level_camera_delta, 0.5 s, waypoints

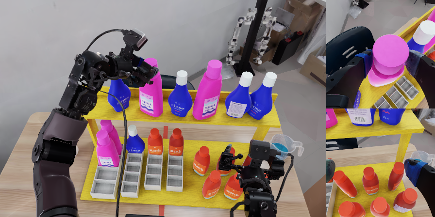R 242 625 384, 15 30 94, 99 0 -16, 90. L -37 459 553, 62 50 60, 70 0 -72, 41. Camera 940, 0 76 65, 100 0 0

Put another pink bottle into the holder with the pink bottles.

R500500500500500500500 L490479471501501500459
